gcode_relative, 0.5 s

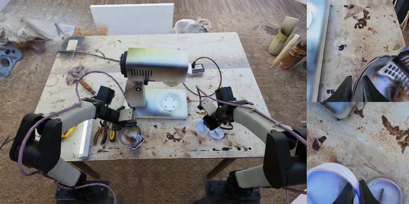R 283 -235 81, 25 25 -94, 56 -82 -7, 6. L 263 102 108, -2 -74 -67, -100 6 -4, 12. Camera -107 -3 856, 55 2 -84, 0 -100 -2

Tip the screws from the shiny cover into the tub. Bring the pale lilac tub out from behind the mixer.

T1 G91 G1 X-18.0 Y49.4 Z-8.3 A-0.7 B0.3 C1.2 S0.0
T2 G91 G1 X0.0 Y0.0 Z0.0 A0.0 B0.0 C0.0 S0.0
